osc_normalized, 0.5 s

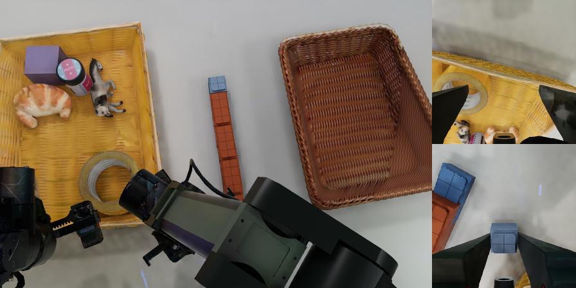R 267 4 27, -1 -1 -100, -39 92 -1, 31. L 298 200 137, 12 1 -99, -12 99 0, 83. Camera 210 -22 802, 25 -6 -97, -24 -97 0

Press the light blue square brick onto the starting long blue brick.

[-0.138, -0.199, 0.381, 0.011, -0.008, -0.357, 1.00, 0.000, 0.000, 0.000, 0.000, 0.000, 0.000, -0.99]
